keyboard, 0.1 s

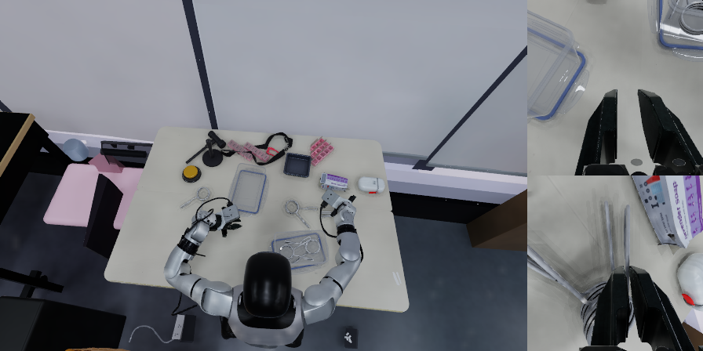R 322 1125 508, 8 83 55, 57 -49 66, 5. L -89 1072 399, 69 70 18, 27 -2 -96, 18. Camera 1175, 0 87 49, 100 -1 0

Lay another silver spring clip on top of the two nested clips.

R> d1 r13 x5
